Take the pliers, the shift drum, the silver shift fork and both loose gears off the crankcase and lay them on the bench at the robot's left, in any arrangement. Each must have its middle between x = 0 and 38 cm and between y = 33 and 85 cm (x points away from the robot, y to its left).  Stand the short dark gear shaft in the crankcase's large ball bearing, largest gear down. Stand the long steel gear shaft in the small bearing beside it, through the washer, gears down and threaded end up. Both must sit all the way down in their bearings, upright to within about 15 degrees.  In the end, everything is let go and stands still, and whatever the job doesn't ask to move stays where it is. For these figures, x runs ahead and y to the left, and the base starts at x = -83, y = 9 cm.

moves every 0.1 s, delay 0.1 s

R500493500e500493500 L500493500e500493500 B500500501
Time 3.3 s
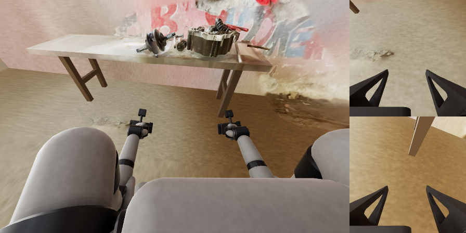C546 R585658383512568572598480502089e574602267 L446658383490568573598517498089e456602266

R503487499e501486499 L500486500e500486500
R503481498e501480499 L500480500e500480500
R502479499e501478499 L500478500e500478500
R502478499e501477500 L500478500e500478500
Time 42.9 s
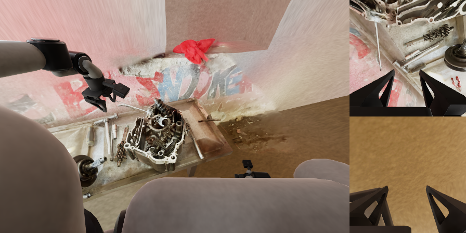C546 R602701307520595524598483486089e571610230 L434586348497600506473505404059e414511259

L563505518498512503500
L564502520498513503500
L564498521499512503500
L556497520500510503500
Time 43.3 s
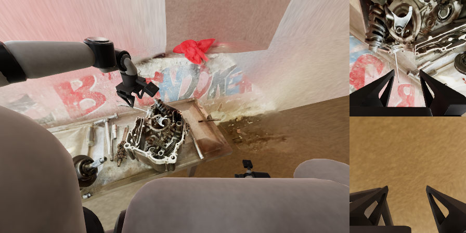C546 R602701307520595524598483486089e571610230 L462588357494600506455502411059e419518276

L548498517500509503500
L536498513500507502500
L528497511500505502500
L520497508500504502500
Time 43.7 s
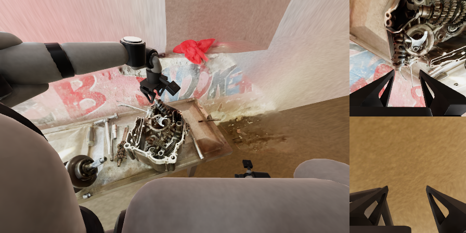C546 R602701307520595524598483486089e571610230 L478588362492599506446501416059e426521287

L516497507500503502500e515493511
L509496504e511491506
L504496501
hold
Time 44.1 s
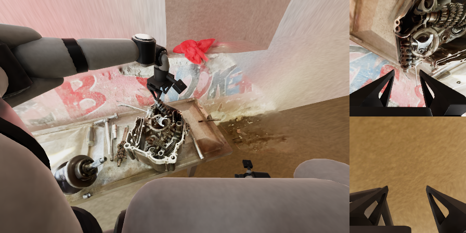C546 R602701307520595524598483486089e571610230 L482587365490599508444501417059e430521291

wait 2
L497507502503500505500
L493514506507501511500
L494518507509502513500
L496517507509502513500
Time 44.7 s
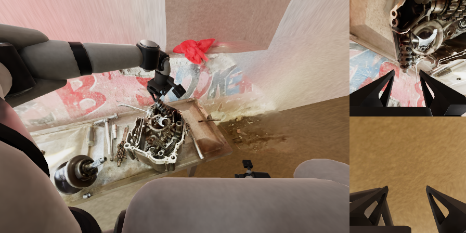C546 R602701307520595524598483486089e571610230 L479593366478597514443500418059e432521292

L499514506506502509500e511498507
L502513504503502504500e509498505
L499510504503500502500
L499506502
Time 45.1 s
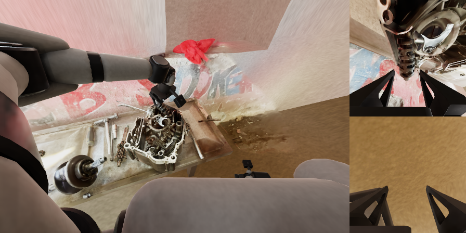C546 R602701307520595524598483486089e571610230 L479599368471593521442500419059e435522294

L500506500
L500506501
L499508500
L499510500
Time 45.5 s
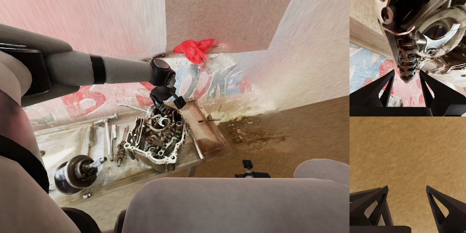C546 R602701307520595524598483486089e571610230 L479600368471593522442501419059e435522294

L499509500
L499508500
L499505500500500501460
L499502500500500501460
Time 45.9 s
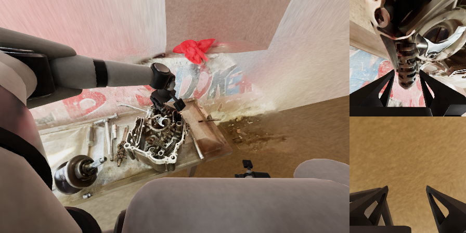C546 R602701307520595524598483486089e571610230 L479603368471593522442501419052e436524295

L500501500500500501460
L500501500500500500462
L499501500500500500462
L499501500500500501462
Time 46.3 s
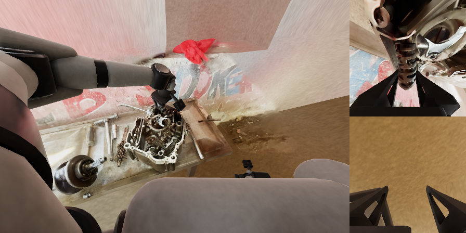C546 R602701307520595524598483486089e571610230 L479603368470593522441501419039e436524295

hold
hold
hold
hold
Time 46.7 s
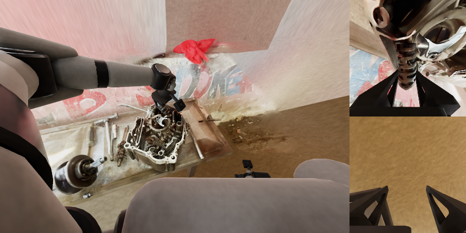C546 R602701307520595524598483486089e571610230 L479603368470593522441500419039e436523295

L499492499
L499483499
L499468499
L499454501
L482452494502495497490
L465460484502491495490
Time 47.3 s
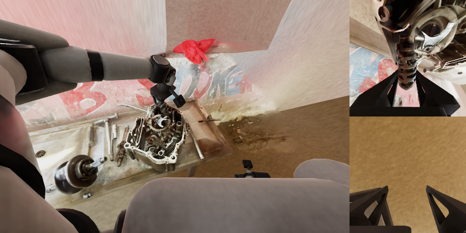C546 R603701307520595524597483485089e571610229 L478592366471593521442500418039e433518290

L446479472500487495490
L439489471501484494490
L438494469501484493490
L440495468500485493490
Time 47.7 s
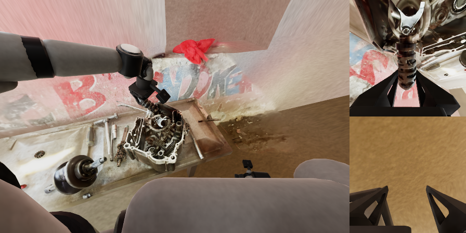C546 R602701307520595524598483486089e571610230 L459589356474595515457503410039e423512276

L440494467500485494490
L442494468501485494490
L442493468501485494490
L442494468501485493490
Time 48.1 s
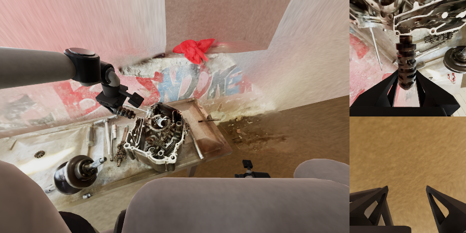C546 R602701307520595524598483486089e571610230 L435590342480597509477504403039e416509258

L442494468501485493490
L440494469502485494490
L440496467501485494490
L441497466501484493490
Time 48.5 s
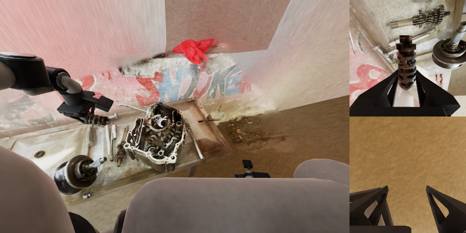C546 R602701307520595524598483486089e571610230 L412589329487599506497505400039e415506242

L442502467501484493490
L443507468500484493490
L448518470500484493490
L452527472501484493490
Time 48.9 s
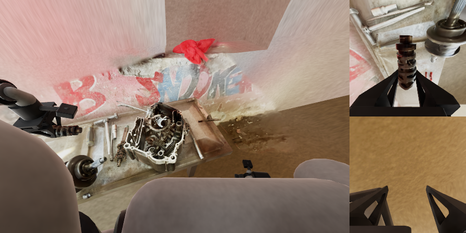C546 R602701307520595524598483486089e571610230 L385594315496600503523504403039e415506237

L459535475501486493490
L462541477500486494490
L475542486500490495490
L485542492500493495490
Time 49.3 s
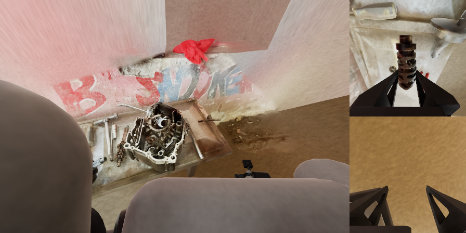C546 R602701307520595524598483486089e571610230 L368611304503600502542500409039e413511243

L494534500501497497490
L498528503
L502517507
L500511505
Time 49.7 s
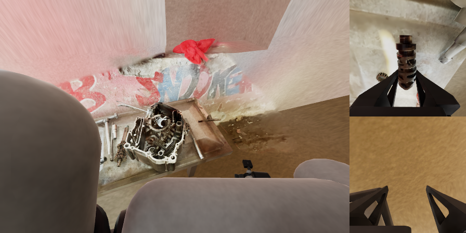C546 R602701307520595524598483486089e571610230 L367624302505600501544499410039e411516250

L500502506502499499516
L499496506502499499516
L499494506502500500514
L501495505
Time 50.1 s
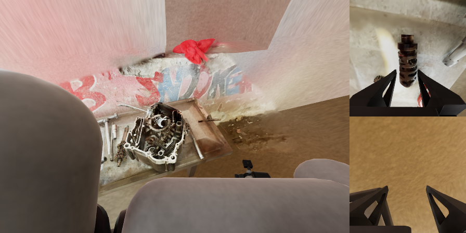C546 R602701307520595524598483486089e571610230 L367626303505600502544499410052e410518252

L501496505
L501496504
L501496504
L501497503
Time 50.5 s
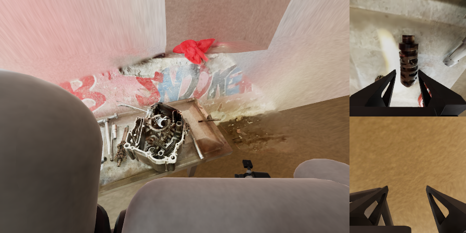C546 R602701307520595524598483486089e571610230 L367626303505600502544499410052e410518252

L501498502
L501498502
L501498501
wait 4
L500490500
L500480500
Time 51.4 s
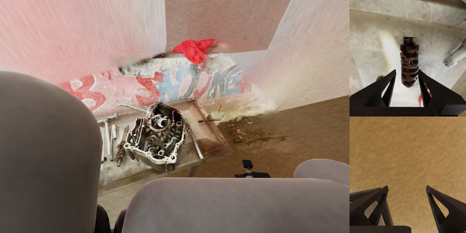C546 R602701307520595524598483486089e571610230 L367625304506600503544500410052e410517251

L504469500500501500529
L509463500499502500529
L522457505499507501517
L532455507499510501500
